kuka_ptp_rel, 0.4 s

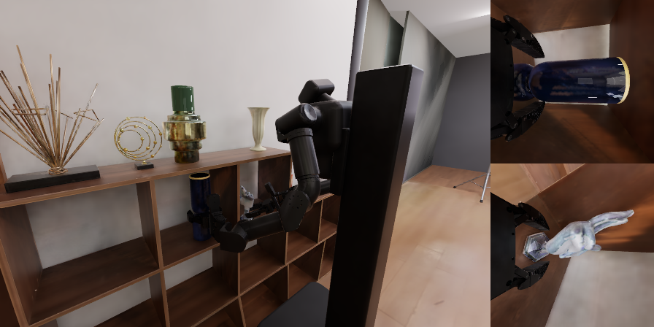R joints -2 -7 55 -83 -9 8 -17, 361 166 45, 71 56 -42, 62 -79 0, 80. L joints 22 12 30 -80 22 -25 -41, 375 460 151, 99 -12 -6, -12 -99 -1, 105. Camera -498 862 614, 76 -60 -24, -62 -79 0

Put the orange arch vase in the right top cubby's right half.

R: PTP_REL {A1 9.92, A2 -13.11, A3 1.05, A4 -12.03, A5 0.84, A6 -6.11, A7 -2.81}
R: GRIP(104.8)
L: PTP_REL {A1 11.88, A2 3.17, A3 -0.67, A4 -5.60, A5 8.52, A6 -3.69, A7 0.55}
L: GRIP(104.8)
